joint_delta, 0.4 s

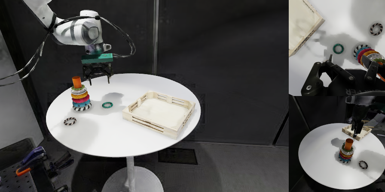R joints 3 25 22 -112 -13 135 -27, 564 253 157, 1 -1 -100, -87 49 -1, 88. Camera 189 -478 520, 61 63 -48, 72 -69 0

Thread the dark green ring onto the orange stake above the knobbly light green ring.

R529605467572483529487499
